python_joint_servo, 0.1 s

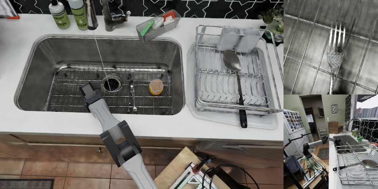R joints -10 184 154 -33 -5 19, 592 -78 38, 45 1 -89, -42 -88 -22, 24. Camera 150 0 1001, 33 -31 -89, -69 -73 0
arm.servo_j([-0.181, 3.213, 2.689, -0.579, -0.087, 0.331])
arm.gripper.move(0.024)

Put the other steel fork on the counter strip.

arm.servo_j([-0.176, 3.207, 2.678, -0.554, -0.102, 0.330])
arm.gripper.move(0.026)
